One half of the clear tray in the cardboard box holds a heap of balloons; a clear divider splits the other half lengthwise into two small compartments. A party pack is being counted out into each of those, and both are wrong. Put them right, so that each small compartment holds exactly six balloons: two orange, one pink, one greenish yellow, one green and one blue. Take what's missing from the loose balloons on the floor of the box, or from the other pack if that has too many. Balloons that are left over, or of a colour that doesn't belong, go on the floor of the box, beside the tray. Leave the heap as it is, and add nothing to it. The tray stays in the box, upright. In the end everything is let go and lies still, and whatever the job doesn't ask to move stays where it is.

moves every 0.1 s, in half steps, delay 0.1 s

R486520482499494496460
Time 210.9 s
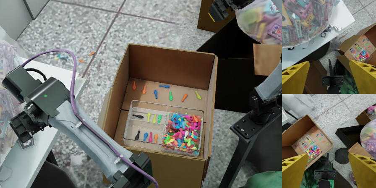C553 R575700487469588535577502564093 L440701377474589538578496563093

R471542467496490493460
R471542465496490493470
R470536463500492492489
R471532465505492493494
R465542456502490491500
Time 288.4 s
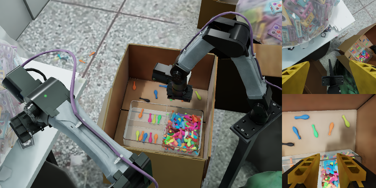C553 R548799468512596526597495474035 L440701377474589538578496563093

R518540549529502501500
R512548542526500499500
R516554538524500497500
R521550535522502496500
R516540531522502496500
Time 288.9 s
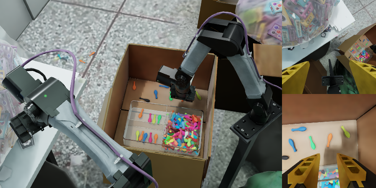C553 R551806474513592536596497473035 L440701377474589538578496563093

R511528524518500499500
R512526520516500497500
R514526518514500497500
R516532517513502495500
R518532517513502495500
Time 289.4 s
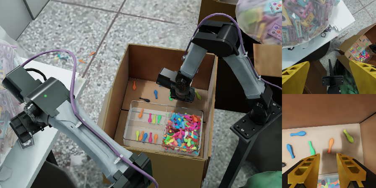C553 R551808477512590542596499473035 L440701377474589538578496563093

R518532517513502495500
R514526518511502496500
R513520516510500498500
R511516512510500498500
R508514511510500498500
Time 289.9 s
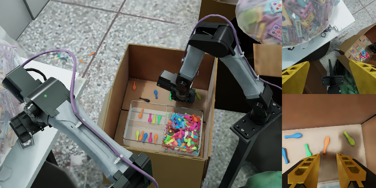C553 R552811478513589544596499472035 L440701377474589538578496563093

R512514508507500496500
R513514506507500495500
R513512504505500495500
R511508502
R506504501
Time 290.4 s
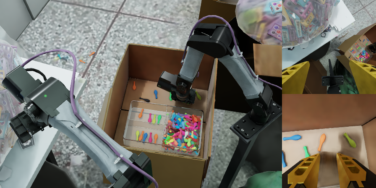C553 R553813479514587546596499472035 L440701377474589538578496563093

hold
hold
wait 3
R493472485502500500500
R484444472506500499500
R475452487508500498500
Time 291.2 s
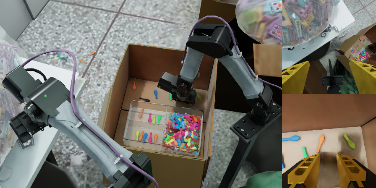C553 R554813479515587548596498472035 L440701377474589538578496563093

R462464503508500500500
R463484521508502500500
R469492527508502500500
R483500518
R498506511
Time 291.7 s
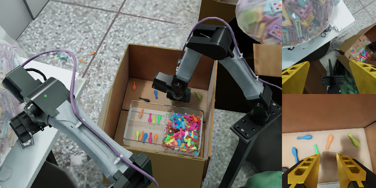C553 R547809480514584552597500474035 L440701377474589538578496563093

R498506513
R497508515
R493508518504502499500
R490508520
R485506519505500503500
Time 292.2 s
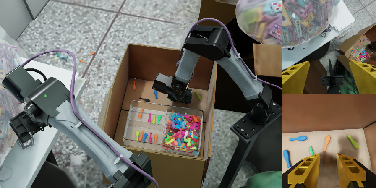C553 R550812481517584552596496473035 L440701377474589538578496563093

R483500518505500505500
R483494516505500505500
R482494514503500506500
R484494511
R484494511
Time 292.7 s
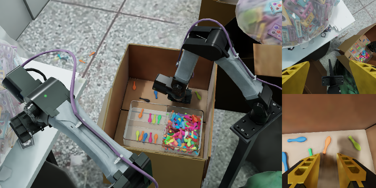C553 R549813482517583553596497474035 L440701377474589538578496563093

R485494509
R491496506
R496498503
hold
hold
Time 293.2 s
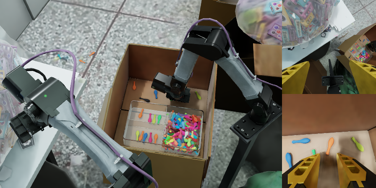C553 R548813483516583553596499474035 L440701377474589538578496563093

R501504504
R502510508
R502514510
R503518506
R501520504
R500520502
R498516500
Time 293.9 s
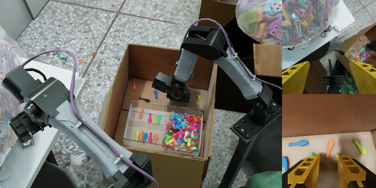C553 R548815485516583553596499473035 L440701377474589538578496563093

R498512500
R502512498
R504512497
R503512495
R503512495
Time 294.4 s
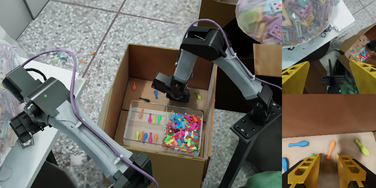C553 R548815485516582554596499473035 L440701377474589538578496563093

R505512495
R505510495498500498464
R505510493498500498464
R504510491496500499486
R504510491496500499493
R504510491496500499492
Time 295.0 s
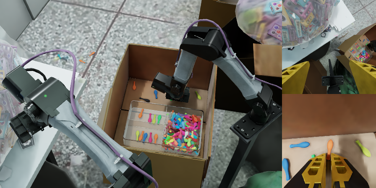C553 R548815486516582556596500473008 L440701377474589538578496563093

R504510491496500499492
R504510491
R504510491
R504510491
R504510491
R504510491
R504510491
R501488475
R497466462
R490430439
R486396419
R467382407
R460388400
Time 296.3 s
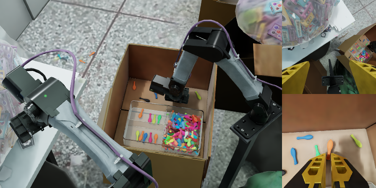C553 R545808479515582555597499475008 L440701377474589538578496563093

R463424403493506497493
R463448414491506498493
R465460423489506498493
R459472428484502499493
R452482430478498500493
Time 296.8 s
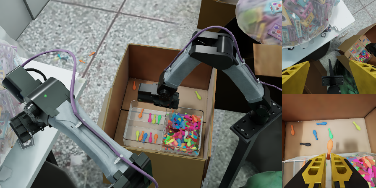C553 R531797464510584554597503477008 L440701377474589538578496563093

R452492432473494499493
R452508442469492498493
R448518451467490500493
R447522459469488500493
R471514465477488496493
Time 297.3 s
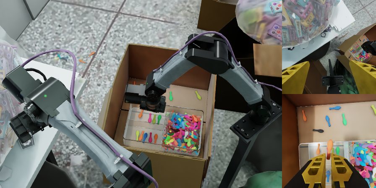C553 R516798456502591542598507480008 L440701377474589538578496563093

R489522474479488496493
R500528480481490498493
R499534486482490500493
R494532491484492503493
R493526493487492505493
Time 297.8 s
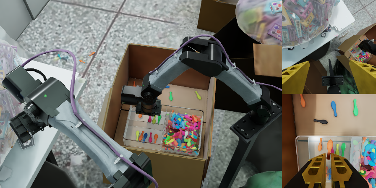C553 R512804454500595532599505485008 L440701377474589538578496563093

R496516491489494504493
R500514490492496502493
R504516489494498499493
R508520490493498497493
R508520490493498497493
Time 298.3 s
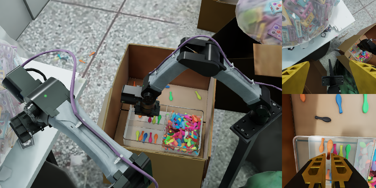C553 R511807454497595530599507487008 L440701377474589538578496563093

R505516493
R503508493
R501504494
R500500492
R502498491
